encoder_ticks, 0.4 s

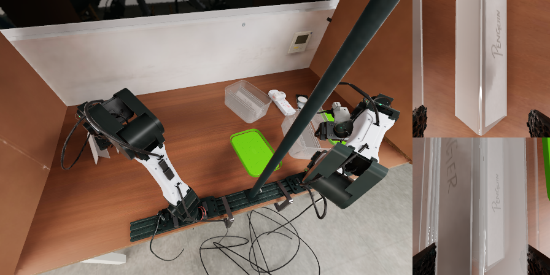R joints -61 36 34 -65 -19 -37, 122 -350 131, 47 -16 -87, -33 -94 0, 61. L joints 37 109 72 -27 9 19, 370 492 69, 44 12 -89, 27 -96 0, 76. Camera -168 234 667, 59 -16 -79, -26 -96 0
1357,2460,2440,1309,1830,1633,61,2466,3293,2869,1735,2150,2266,76

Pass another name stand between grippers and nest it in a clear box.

1428,2506,2446,1319,1895,1695,57,2457,3334,2872,1775,2144,2256,76
